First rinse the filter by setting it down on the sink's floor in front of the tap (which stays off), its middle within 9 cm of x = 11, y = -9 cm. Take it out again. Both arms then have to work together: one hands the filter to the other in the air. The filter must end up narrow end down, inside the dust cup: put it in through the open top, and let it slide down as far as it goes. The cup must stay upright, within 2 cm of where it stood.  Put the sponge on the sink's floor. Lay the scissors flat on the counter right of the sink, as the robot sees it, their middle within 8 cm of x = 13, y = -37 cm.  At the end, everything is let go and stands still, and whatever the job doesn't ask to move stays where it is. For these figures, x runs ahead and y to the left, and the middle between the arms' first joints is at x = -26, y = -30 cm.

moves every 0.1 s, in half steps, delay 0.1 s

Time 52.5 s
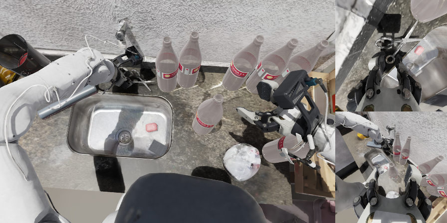C573 R545626298431541560567507574074e627621195 L462719351533592523558500419024e413613279

L515496395516500475490
L534494378517500472490
L557496371510500480490
L571498379504500487490e465512478
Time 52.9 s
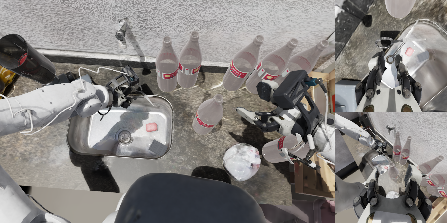C573 R545626298431541560567507574074e627621195 L467717332548580536559501419024e397610270

L584496386502502491490e487518498
L589498390502500491490
L595500390503500493490
L595502390501500494490
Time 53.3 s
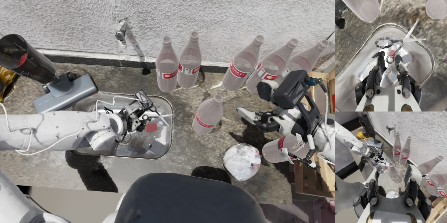C573 R545626298431541560567507574074e627621195 L481716313551576540561501420024e394612269

L600500396498500498490
L603500399494498503490
L609500420486496511490
L608506439477492521490
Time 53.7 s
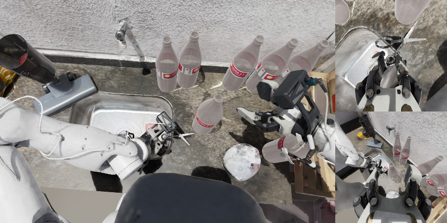C573 R545626298431541560567507574074e627621195 L502717291548578540564500423024e410619279

L575524478490496512490
L540548495e564520514
L504550501e540504507
L498530500
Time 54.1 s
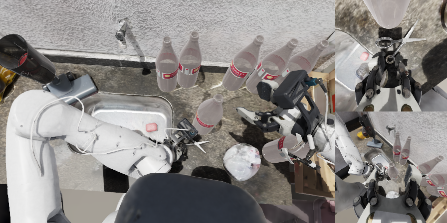C573 R545626298431541560567507574074e627621195 L515722286542584535566499425024e427623285

L499510504
L498504500e508494500
L500502500500500500521e506492499
L498500502500500500521
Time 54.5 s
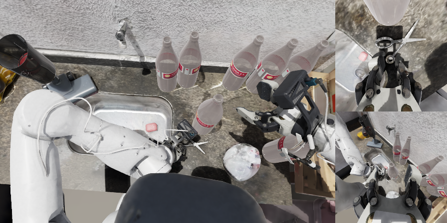C573 R545626298431541560567507574074e627621195 L515725286541584535566499425024e430623285

L498502500500500500515
hold
hold
hold
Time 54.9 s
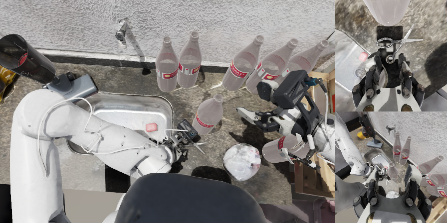C573 R545626298431541560567507574074e627621195 L515725286541584535566499425043e429622285

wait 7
L473468509505500495500
L448436516512502488500
L434426529515502483500
L427434534515498483500e406438455
L437448532512496486500e424448455
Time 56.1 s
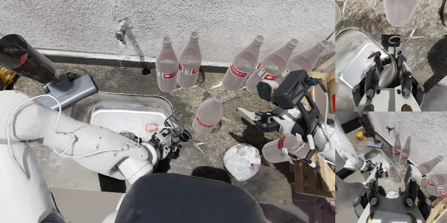C573 R545626298431541560567507574074e627621195 L504714290549577541565499424044e416615281

L450458526510498490500
L472476515505498495500
L493490505
L502496500
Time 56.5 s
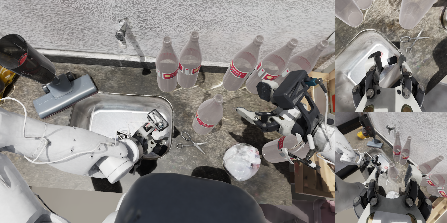C573 R545626298431541560567507574074e627621195 L495708294552572546567499425044e405608274

L502496500
L502496500
L502496500
hold
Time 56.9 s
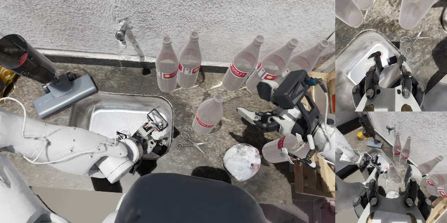C573 R545626298431541560567507574074e627621195 L495707294552572546567499425044e405608274

hold
hold
hold
hold
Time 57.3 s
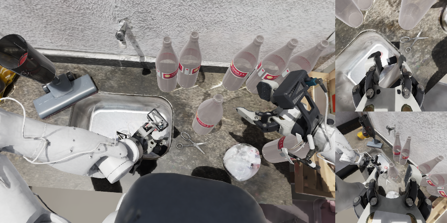C573 R545626298431541560567507574074e627621195 L496707294552572546567499425044e405608274

hold
hold
hold
hold
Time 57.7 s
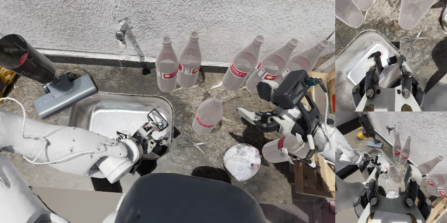C573 R545626298431541560567507574074e627621195 L496707294552572546566499425044e405608274

done
